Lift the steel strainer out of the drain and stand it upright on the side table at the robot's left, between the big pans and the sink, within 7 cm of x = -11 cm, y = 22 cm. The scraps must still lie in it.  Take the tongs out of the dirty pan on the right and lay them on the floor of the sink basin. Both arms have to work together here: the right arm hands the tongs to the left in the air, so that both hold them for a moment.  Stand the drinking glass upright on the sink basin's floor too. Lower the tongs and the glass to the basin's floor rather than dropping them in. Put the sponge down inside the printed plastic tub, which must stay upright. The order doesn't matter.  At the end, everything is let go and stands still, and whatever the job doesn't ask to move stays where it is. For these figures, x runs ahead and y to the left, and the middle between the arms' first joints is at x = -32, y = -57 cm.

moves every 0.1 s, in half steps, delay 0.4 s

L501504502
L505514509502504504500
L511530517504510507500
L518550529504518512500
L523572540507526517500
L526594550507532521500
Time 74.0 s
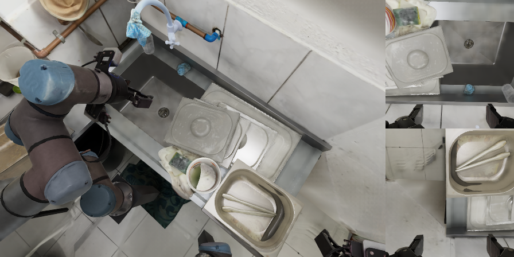C572 R593644220531587538421501561088 L457643328529587540420500559088

L525616557509540525500
L521636561510544527500
L514656565510550531500
L505670565511554533500
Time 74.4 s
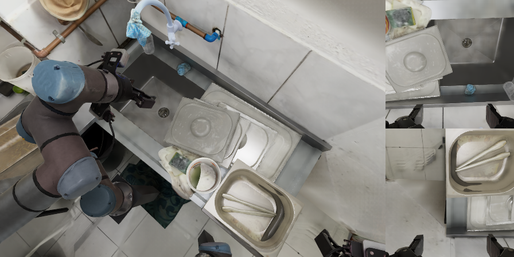C572 R593644220531587538421501561088 L459650332528588540425494566088

L494684562511558533500
L483692557510562536500
L470698550510564536500
L458698540507566535500
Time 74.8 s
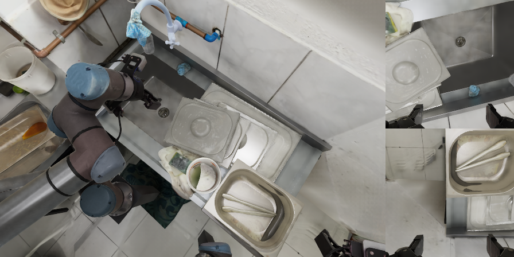C572 R593644220531587538421501561088 L462669340524589538442482580088

L448696530507566535500
L440690518506564533500
L432680509505562531500
L429668499504560529500
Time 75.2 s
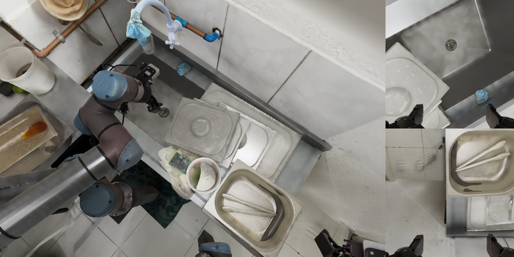C572 R593644220531587538421501561088 L460690346521591536465473590088

L427652491504556525500
L428636484503552523500
L433618481501546520500
L441598479502538517500
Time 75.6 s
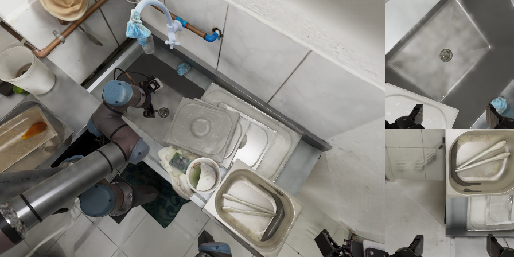C572 R593644220531587538421501561088 L453712348518593533494468594088

L451576481500532513500
L465554485501522511500
L477534490501514506500
L487520493500508504500
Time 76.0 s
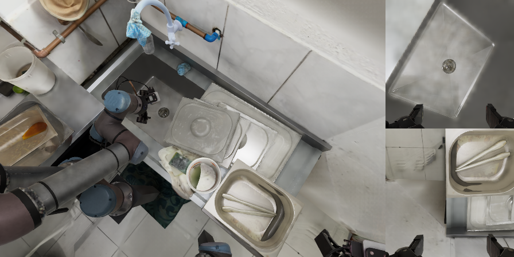C572 R593644220531587538421501561088 L444729346515594530518467593088

L494510497
L497506499
hold
hold
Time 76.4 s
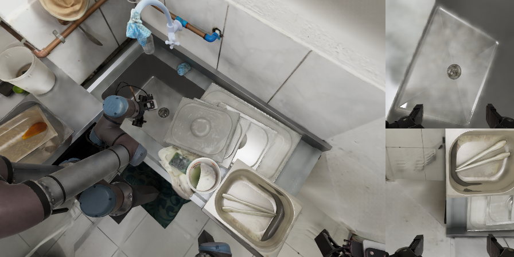C572 R593644220531587538421501561088 L440734345514595529526468591088

hold
hold
hold
L502502504
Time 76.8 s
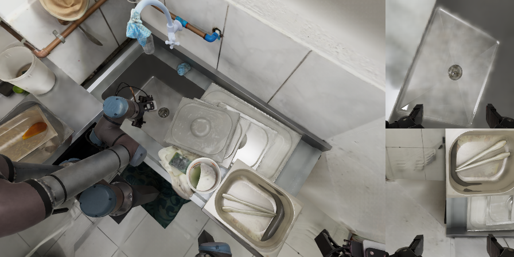C572 R593644220531587538421501561088 L440735345514595529527468591088

L510510515496504500500
L520526533492510502500
L533546555486516503500
L545574576480522504500
L551604593472526503500
L553636608468530503500
L549668614464532501500
L541698616462534497500
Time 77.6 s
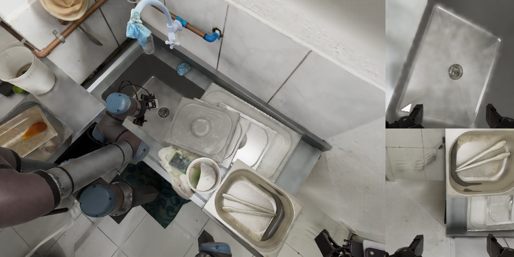C572 R593644220531587538421501561088 L443739349514596525531472591088

L531722610462534493500
L518740599463532490500
L508688570472524490500
L500690556474522489500
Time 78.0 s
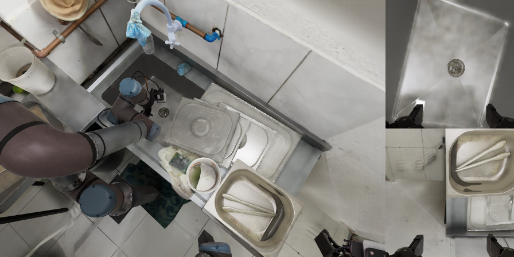C572 R593644220531587538421501561088 L449755362515598510543485589088

L494684544477520487500
L489682535479518486500
L487668527482516487500
L489632517485512490500
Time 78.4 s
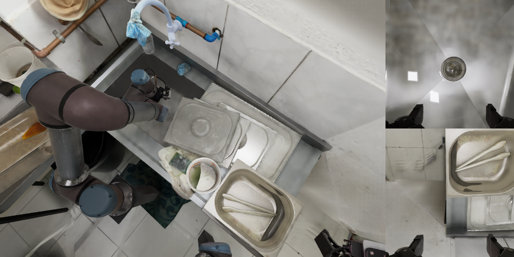C572 R593644220531587538421501561088 L451781373519598494554495584088

L491588509490508494500
L496552505494504497500
L499526503
L501512502
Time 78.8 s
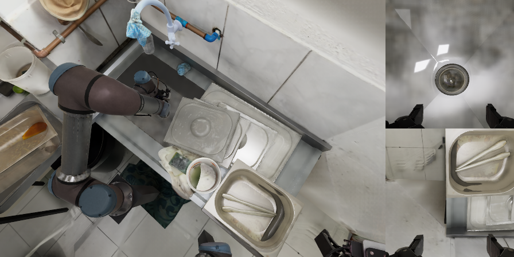C572 R593644220531587538421501561088 L450802377523596484560499580088

L501504502
hold
hold
hold
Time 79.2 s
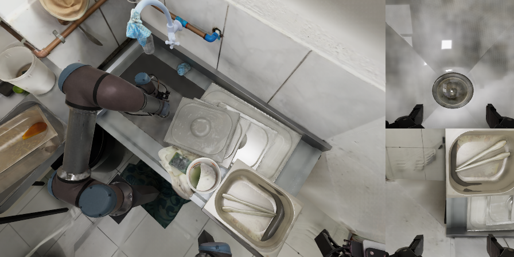C572 R593644220531587538421501561088 L449808377524595481561501579088

hold
L500512500500500500460
L501524497500500500460
L501536497500500500460
L501542497
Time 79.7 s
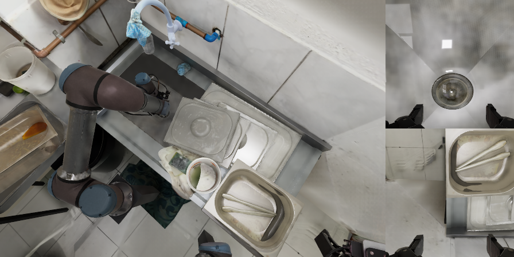C572 R593644220531587538421501561088 L449808377524595481561501579088

L500546496502500499460
L501540497502500499460
L501534497502500499469
L501528497500500500473
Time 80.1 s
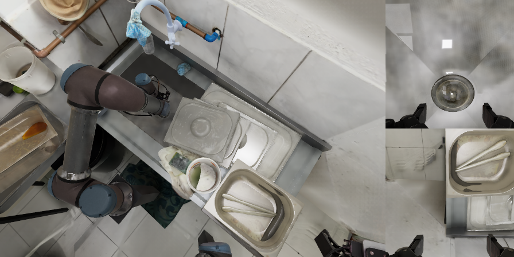C572 R593644220531587538421501561088 L449812377524595481561501579058

L501520497500500500476
L502514499500500500488
L502508499500500500478
L502504499500500500480
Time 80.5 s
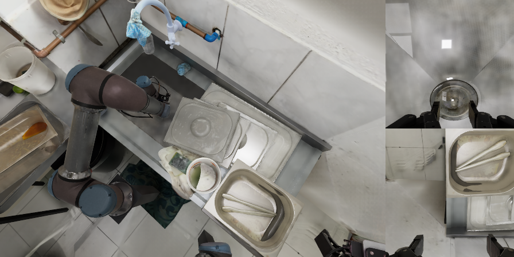C572 R593644220531587538421501561088 L449816377524595481561500579033

L502502499500500500480
L502502499500500500480
L502502499500500500488
L500500500500500500489
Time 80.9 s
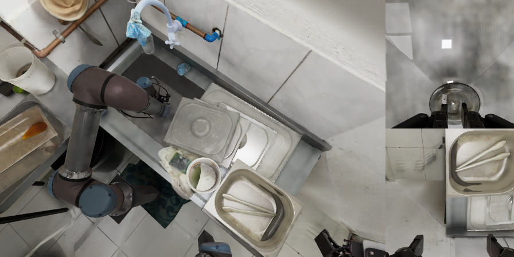C572 R593644220531587538421501561088 L449818377524595481561500579020

L500500500500500500489
L500500500500500500489
hold
hold
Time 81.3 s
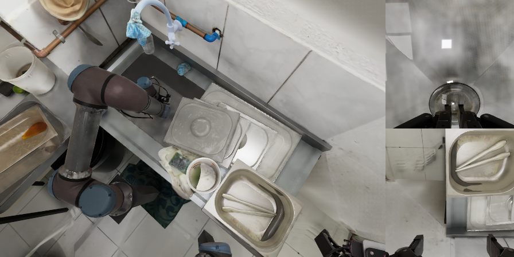C572 R593644220531587538421501561088 L449817377524595481561500579012

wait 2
L499494498
L499488498
L496460497500494500490
L494430497500488500490
L491386496500478500490
L485352492500468500490
L477328490500460500490
L479360491500468500490
L473354487500464500490
L459352483500462500490
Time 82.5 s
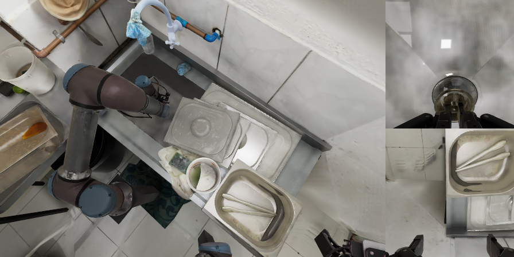C572 R593644220531587538421501561088 L449809376525595482556500583012

L444340480500458500490
L423334475500454500490
L437370479500464500490
L426372476500462500490
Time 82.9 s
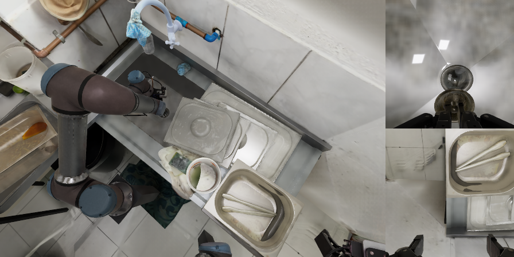C572 R593644220531587538421501561088 L446791375528595486543500590012

L418370473500462500490
L405360471500458500490
L395348468500454500490
L416382474500464500490
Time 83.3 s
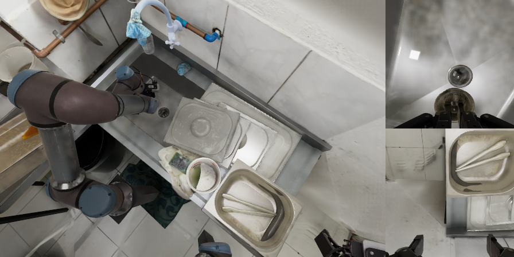C572 R593644220531587538421501561088 L438771372530595492525500597012

L414378473500464500490
L411374473500462500490
L401362471500458500490
L392350467500454500490
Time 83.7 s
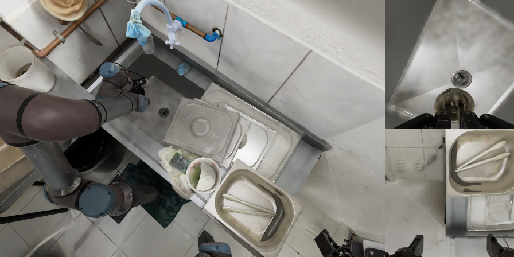C572 R593644220531587538421501561088 L428756370531595497510500599012

L415382472500464500490
L413380472500464500490
L437414479500474500490
L456440485500482500490
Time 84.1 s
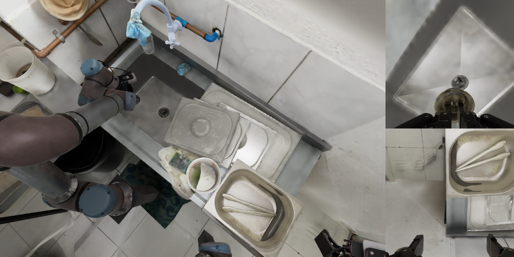C572 R593644220531587538421501561088 L417741367531595501494500600012

L473462492500490500490
L486480496
L492488498
L495494498
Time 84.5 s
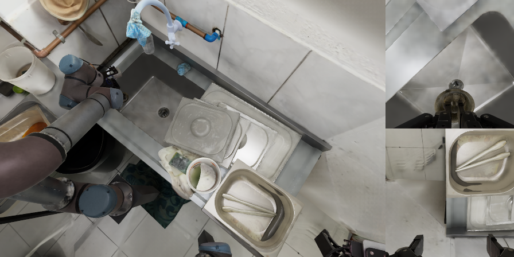C572 R593644220531587538421501561088 L408729364530595505481501598012

hold
hold
hold
L503502501
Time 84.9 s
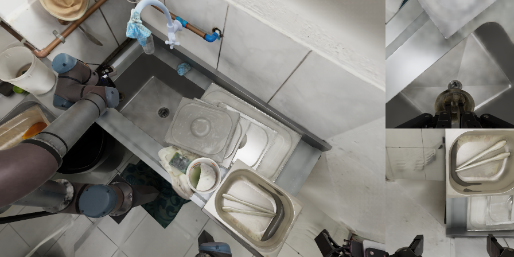C572 R593644220531587538421501561088 L406726363530595506478501598012

L503502501
L503502501
L503502501
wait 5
L476502501500496500490
L414508505500490500490
L331516501501478502490
L249524488500470500490
L282520486500474500490
L251524466500470500490
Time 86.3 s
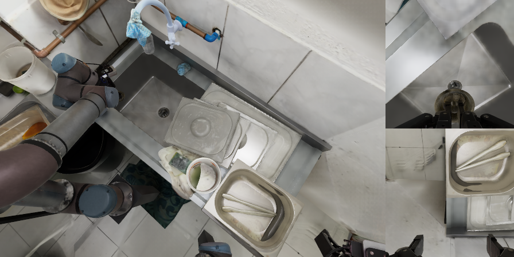C572 R593644220531587538421501561088 L405726363530595506478501598011

L256524450500470500490
L287522448500474500490
L343516456500480500490
L403510470500488500490
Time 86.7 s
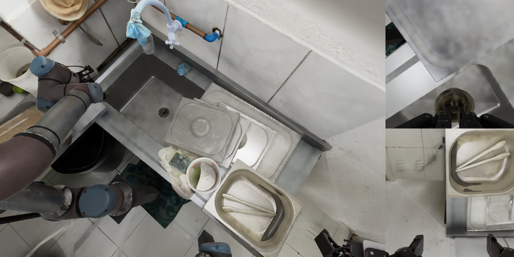C572 R593644220531587538421501561088 L379729363529595510468500595011

L448506482500494500490
L475502491
L488502495
L494500497
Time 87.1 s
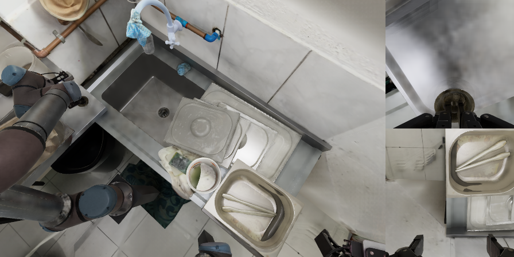C572 R593644220531587538421501561088 L356731357528595512458500591011

hold
hold
hold
hold
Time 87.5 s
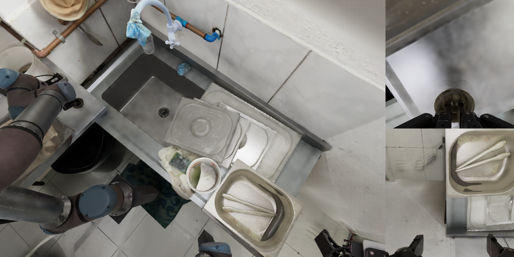C572 R593644220531587538421501561088 L353731356528595513457500590011

hold
L501512502
L501522502
L501526502
L502528499
L502522499
L502518499
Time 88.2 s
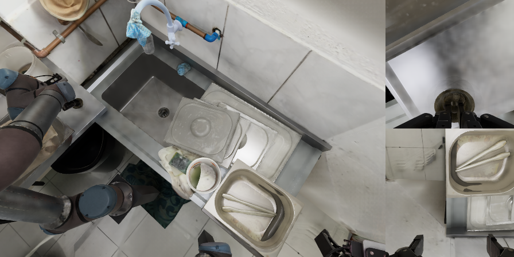C572 R593644220531587538421501561088 L352732356528595513457500590011

L502512499500500500514
L502508499500500500512
L502506499500500500512
L502504499500500500512
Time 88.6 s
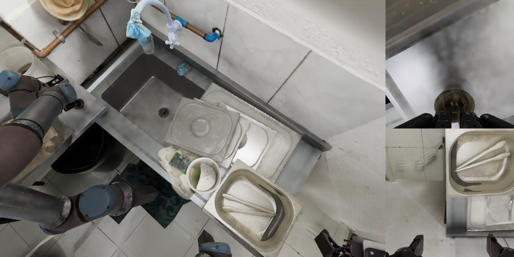C572 R593644220531587538421501561088 L352734356528595513457500590011

L502502499500500500511
hold
hold
hold
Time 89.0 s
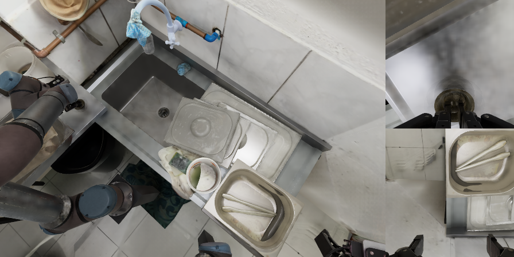C572 R593644220531587538421501561088 L352735356528595513457500590025

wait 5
L500490500
L500480500
L508458498500500500540
L516440496500500500540
L538418491500500500540
L558402485500500500540
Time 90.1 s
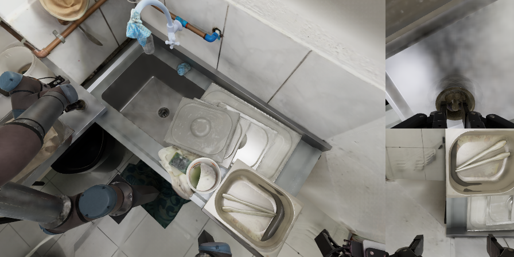C572 R593644220531587538421501561088 L353735356528595513457500590023

L552420486500500500540
L537444489500500500540
L523468492500500500528
L512484496500500500525
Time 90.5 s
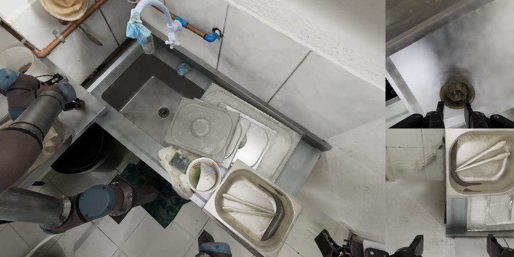C572 R593644220531587538421501561088 L356726355528595513457500590052

L505494497500500500521
L504498498500500500510
hold
hold
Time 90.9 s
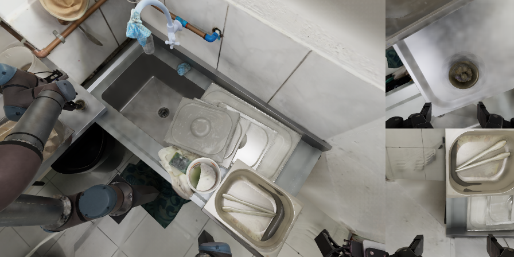C572 R593644220531587538421501561088 L360721354528595513457500590082

hold
hold
hold
L509502504
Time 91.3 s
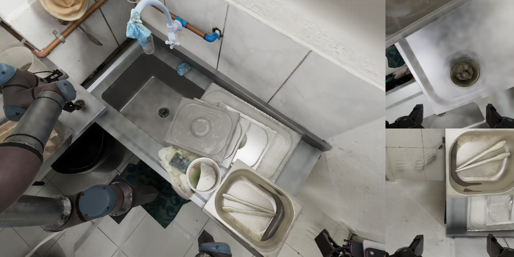C572 R593644220531587538421501561088 L360721354528595513457500590088

L542510512503506496500
L594522520505516493500
L660534524508526489500
L724546522509536484500
L783556504509546479500
L734544498509538482500
L767546470507544478500
L791546434507550474500
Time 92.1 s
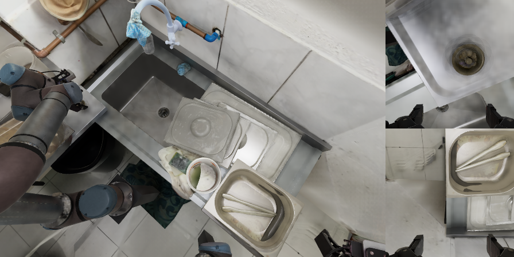C572 R593644220531587538421501561088 L373724357532594513464500593088

L734536437505540479500
L761536398503548476500
L689526416502536483500
L715526375499546478500
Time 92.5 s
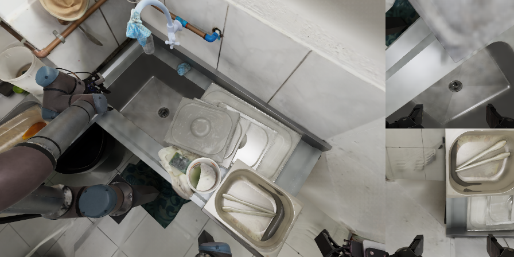C572 R593644220531587538421501561088 L410730355543590509484498599088

L729524334498552474500
L684518355498544479500
L686516318494550476500
L671512292493554474500
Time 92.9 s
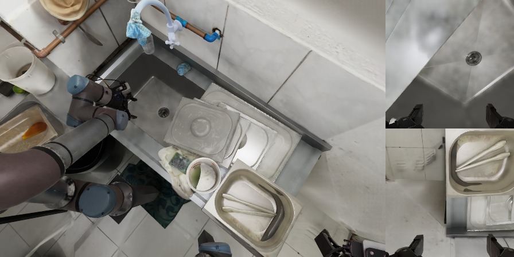C572 R593644220531587538421501561088 L434734345551586502499498600088

L629508330494542480500
L616502309491546480500
L596498305491546482500
L580494304489546483500
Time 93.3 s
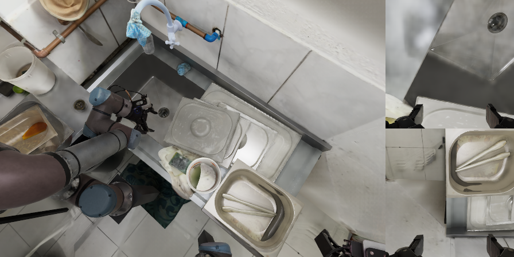C572 R593644220531587538421501561088 L458736326558581490519498598088

L561494321490540485500
L540494361492532489500
L523494406494520492500
L512496446497512495500
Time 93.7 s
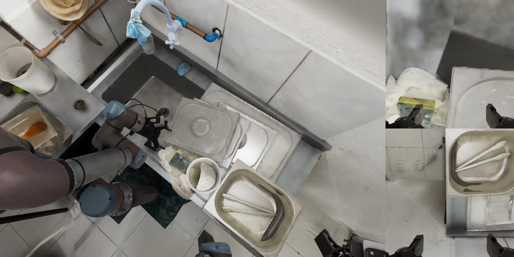C572 R593644220531587538421501561088 L472737303561575476538499593088

L506498472498506496500
L502498487
L502500495
hold
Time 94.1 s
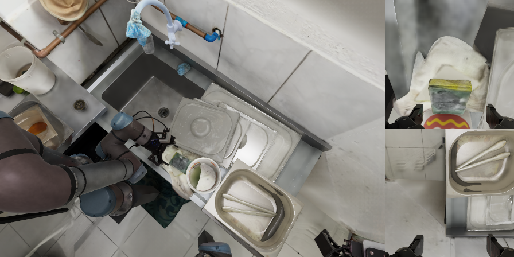C572 R593644220531587538421501561088 L477736287561571466549500587088

hold
hold
hold
hold
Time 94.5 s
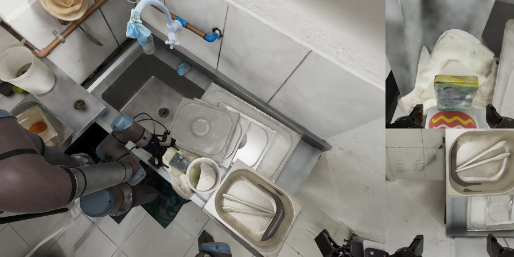C572 R593644220531587538421501561088 L477736285561571465550500587088

L501512502
L503522501
L505534502500502500500
L505542502
L507546501500504500500
L507548501
L504538500
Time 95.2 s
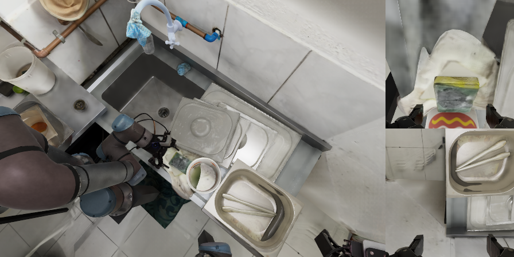C572 R593644220531587538421501561088 L477738285561571465550500587088

L505530502
L505524502
L504518503
L503514501
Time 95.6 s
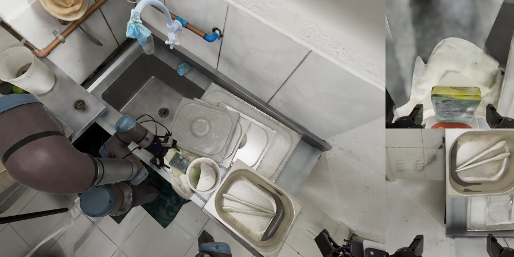C572 R593644220531587538421501561088 L478744285561571464551501586088

L503508501500500500460
L503504501500500500460
L503502501500500500460
hold
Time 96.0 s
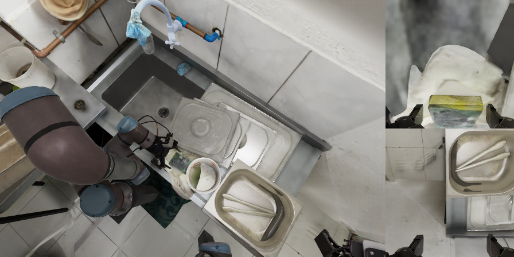C572 R593644220531587538421501561088 L478746286561571463551500586088

L501500502500500500460
L500500500500500500460
L500500500500500500460
L500500500500500500460
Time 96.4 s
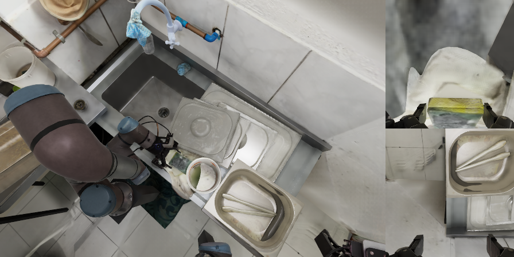C572 R593644220531587538421501561088 L479746286561571463551500586065

L500500500500500500460
hold
hold
hold
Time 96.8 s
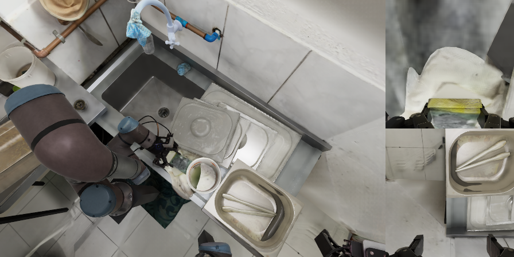C572 R593644220531587538421501561088 L479746286561571463551500586064

hold
L490452507504498507490
L482406514507494512490
L476360519509490522490
L470330525513486529490
L475360518510488524490
L473352514512484527490
L474344511512484532490
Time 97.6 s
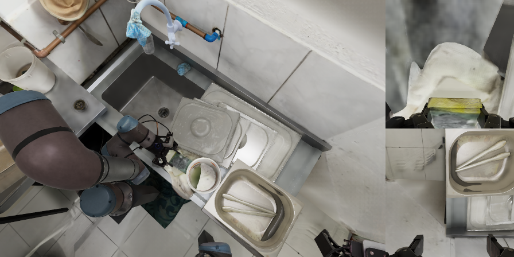C572 R593644220531587538421501561088 L477738287558574466550501587064

L499336494515480537490
L520328474518478543490
L524366472515482533490
L547380448515482533490
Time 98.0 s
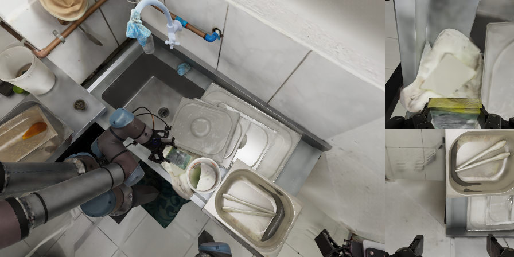C572 R593644220531587538421501561088 L475722289551581472545502589064

L570392431515482533490
L592394413516480535490
L610392399516480539490
L586416418513484529490
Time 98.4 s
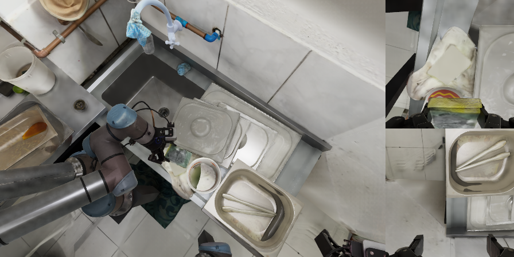C572 R593644220531587538421501561088 L478703286538591482536503593064

L591416416514484531490
L595414411514484531490
L576432430510486524490
L554452449509490518490
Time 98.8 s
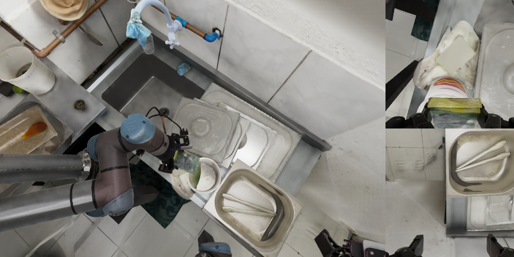C572 R593644220531587538421501561088 L488692277526596489529503596064

L532472470506494511490
L517486484503498505490
L507492492
L504496495
